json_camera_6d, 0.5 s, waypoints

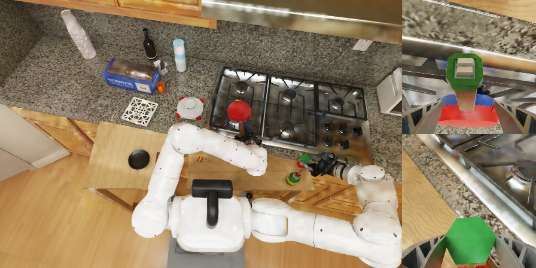R 511 128 1082, -45 -18 87, 77 -58 28, 43. L 217 7 1155, -2 -33 94, -100 4 -1, 49. Camera 1102, -1 -47 -88
{"right": {"position": [0.511, 0.128, 1.082], "rotation": [-0.453, -0.797, -0.399, 0.768, -0.576, 0.278], "gripper": 0.043}, "left": {"position": [0.217, 0.007, 1.155], "rotation": [0.032, 0.942, 0.333, -0.999, 0.037, -0.010], "gripper": 0.049}}

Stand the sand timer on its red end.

{"right": {"position": [0.513, 0.135, 1.084], "rotation": [-0.403, -0.802, -0.440, 0.780, -0.553, 0.294], "gripper": 0.033}, "left": {"position": [0.217, 0.006, 1.155], "rotation": [0.031, 0.942, 0.333, -0.999, 0.037, -0.009], "gripper": 0.050}}
